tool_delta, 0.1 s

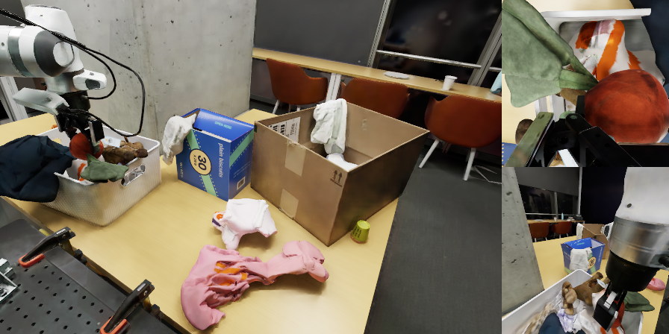R -438 400 704, 1 100 2, -92 0 40, 72. Camera 612, 4 52 85, 100 -7 0

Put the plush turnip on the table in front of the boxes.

R506492453500503500459
